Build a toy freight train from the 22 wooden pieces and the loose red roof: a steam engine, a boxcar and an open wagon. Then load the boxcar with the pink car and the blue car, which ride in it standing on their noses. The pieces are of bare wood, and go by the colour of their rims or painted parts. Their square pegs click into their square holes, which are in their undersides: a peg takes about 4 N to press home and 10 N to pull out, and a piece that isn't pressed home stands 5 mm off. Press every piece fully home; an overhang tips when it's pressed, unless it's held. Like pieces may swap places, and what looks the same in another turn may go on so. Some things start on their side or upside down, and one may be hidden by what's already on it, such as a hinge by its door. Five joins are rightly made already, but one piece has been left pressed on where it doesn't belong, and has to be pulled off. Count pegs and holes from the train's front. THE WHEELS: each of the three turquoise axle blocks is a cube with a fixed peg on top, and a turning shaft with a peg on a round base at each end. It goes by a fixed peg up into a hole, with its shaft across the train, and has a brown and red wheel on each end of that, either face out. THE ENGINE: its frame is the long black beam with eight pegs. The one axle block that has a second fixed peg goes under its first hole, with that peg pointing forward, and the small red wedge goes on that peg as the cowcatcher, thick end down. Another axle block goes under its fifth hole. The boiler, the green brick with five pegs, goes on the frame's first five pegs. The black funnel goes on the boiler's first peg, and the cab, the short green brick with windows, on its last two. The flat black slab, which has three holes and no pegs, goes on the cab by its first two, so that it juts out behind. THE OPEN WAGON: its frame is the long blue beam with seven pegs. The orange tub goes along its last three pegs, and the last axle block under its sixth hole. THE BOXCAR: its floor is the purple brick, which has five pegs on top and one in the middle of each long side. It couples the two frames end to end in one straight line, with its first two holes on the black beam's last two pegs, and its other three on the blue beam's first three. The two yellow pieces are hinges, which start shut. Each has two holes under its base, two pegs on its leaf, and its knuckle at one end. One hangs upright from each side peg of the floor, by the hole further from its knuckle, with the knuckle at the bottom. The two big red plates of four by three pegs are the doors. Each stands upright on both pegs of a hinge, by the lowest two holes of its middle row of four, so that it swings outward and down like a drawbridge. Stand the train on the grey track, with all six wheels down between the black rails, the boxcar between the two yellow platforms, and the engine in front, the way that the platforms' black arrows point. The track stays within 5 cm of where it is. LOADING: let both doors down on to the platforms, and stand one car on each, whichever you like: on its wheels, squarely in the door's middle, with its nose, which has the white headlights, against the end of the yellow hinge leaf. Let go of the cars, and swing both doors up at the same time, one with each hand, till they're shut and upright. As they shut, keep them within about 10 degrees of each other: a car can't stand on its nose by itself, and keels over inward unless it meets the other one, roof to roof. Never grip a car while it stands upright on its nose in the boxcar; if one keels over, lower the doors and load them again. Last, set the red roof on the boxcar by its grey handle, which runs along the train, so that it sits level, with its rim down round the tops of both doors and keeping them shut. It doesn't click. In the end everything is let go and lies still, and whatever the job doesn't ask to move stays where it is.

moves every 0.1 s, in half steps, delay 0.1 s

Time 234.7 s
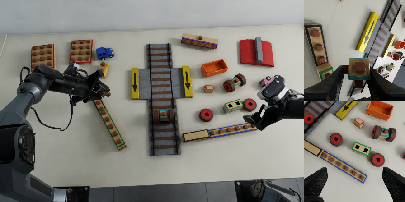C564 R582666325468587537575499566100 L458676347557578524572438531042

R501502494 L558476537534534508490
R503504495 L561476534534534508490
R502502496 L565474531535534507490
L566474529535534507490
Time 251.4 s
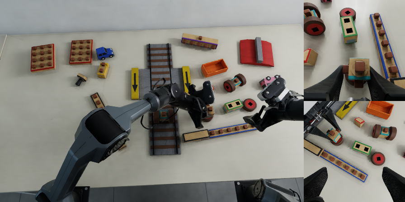C564 R582666324468587537576500565100 L551693335570571506508500400042

L500510496
L500512496
L500512496
L492526498498500504490
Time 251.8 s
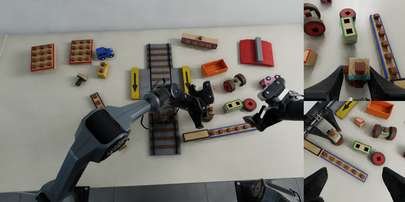C564 R582666324468587537576500565100 L552693335571570506508500400042

L487540500496502507490
L480562492494502512490
L473582482490504515490
L465602477488504519490
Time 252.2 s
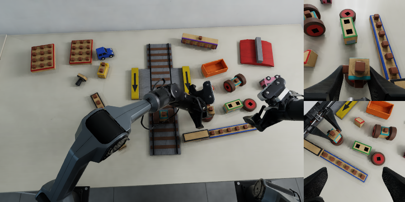C564 R582666324468587537576500565100 L552693335571570506508500400042

L458624472485506524490
L458622472485506524490
L459618470487506525490
L458618472487504525490
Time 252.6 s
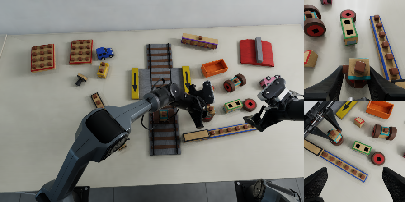C564 R582666324468587537576500565100 L552693335572570506508500400042

L458618472487504525490
L474574484493502514490
L489528499497500505490
L491518500498500504490
L496508500498500504490
L494508499
L494508499
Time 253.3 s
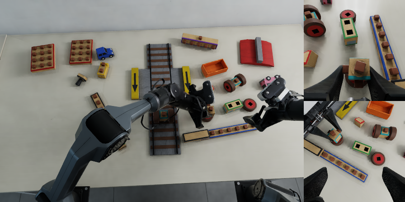C564 R582666324468587537576500565100 L552693335571570506508500400042

L495508502
L496508500
L496508500
L496508500
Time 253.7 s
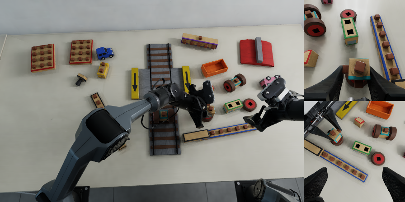C564 R582666324468587537576500565100 L552693335571570506508500400042

L496508500
L496508500
L496508500
L496508500
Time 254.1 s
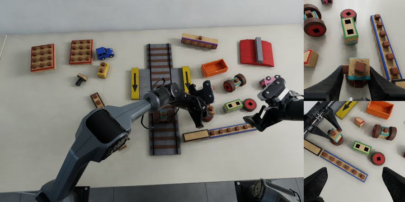C564 R582666324468587537576500565100 L552693335571570506508500400042

L496508498
L496506498
L496506498
L496508498
L496506500
L496506498
L496506498
L498486499
L498464499
L494452508
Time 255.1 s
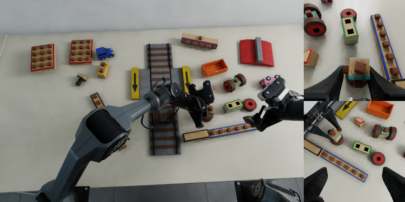C564 R582666324468587537576500565100 L551692335569572505508500400042

L491440518
L496452516
L500470509
L504486500
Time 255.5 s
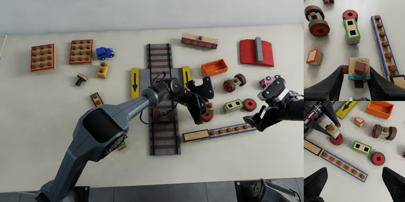C564 R582666324468587537576500565100 L550689337569573505508499400042

L507492495
L508498493
L508500493
L509498496
